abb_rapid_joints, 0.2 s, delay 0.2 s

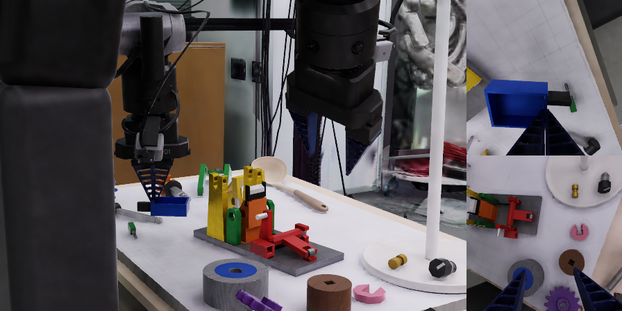R joints 6 -86 23 -136 -62 37 -63, 250 -227 203, 33 42 -84, 39 -87 -28, 55. L joints -49 43 -92 -125 32 83 104, 151 135 74, 3 5 -100, -90 44 0, 3. Camera -261 -909 385, 47 86 -21, 88 -48 0
T_ROB_R: MoveAbsJ [5.9,-85.8,23.0,-135.7,-62.0,37.1,-63.2], vmax, fine, tool0;
T_ROB_R: g_MoveTo 55.5;
T_ROB_L: MoveAbsJ [-48.6,43.1,-92.0,-124.7,32.5,83.5,103.7], vmax, fine, tool0;
T_ROB_L: g_MoveTo 3.4;

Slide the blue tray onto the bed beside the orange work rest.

T_ROB_R: g_MoveTo 55.6;
T_ROB_L: MoveAbsJ [-47.1,38.0,-90.2,-123.0,32.7,87.1,98.0], vmax, fine, tool0;
T_ROB_L: g_MoveTo 0.0;
